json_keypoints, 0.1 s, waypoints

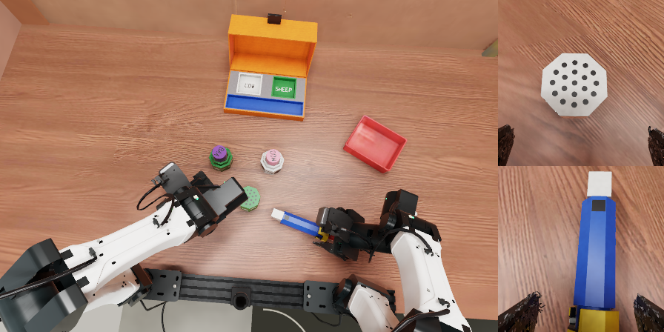R 153 -185 56, 13 66 -74, 97 -25 -5, 62. L 224 164 81, 49 44 -76, 70 -71 4, 85. Camera 56 -8 814, 32 2 -95, 7 -100 1
{"right": {"points": [136.7, -263.7, 145.1, 113.1, -174.8, 57.9, 192.1, -194.9, 54.2]}, "left": {"points": [165.5, 111.2, 171.3, 260.7, 126.6, 82.8, 186.9, 201.0, 78.5]}}

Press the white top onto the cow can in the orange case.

{"right": {"points": [141.4, -265.3, 151.7, 121.8, -175.3, 64.7, 200.8, -195.4, 64.2]}, "left": {"points": [162.1, 115.3, 161.3, 255.9, 135.3, 71.9, 180.8, 209.7, 72.2]}}
